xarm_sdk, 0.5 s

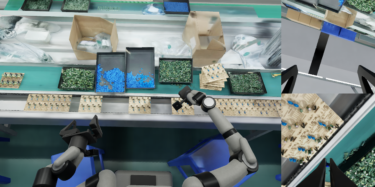R 556 -219 63, 39 8 -92, 67 65 34, 6. L 277 255 380, 93 3 -37, -15 94 -30, 89. Camera 42 46 1064, 47 0 -88, 3 -100 2
right.set_servo_cartesian([556.4, -218.7, 63.0, 159.4, 11.5, 129.9])
right.set_gripper_position(58)
left.set_servo_cartesian([277.2, 255.0, 380.1, -140.9, 61.9, -135.3])
left.set_gripper_position(844)

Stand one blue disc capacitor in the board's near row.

right.set_servo_cartesian([522.0, -242.1, 59.0, 172.7, 21.1, 149.3])
right.set_gripper_position(12)
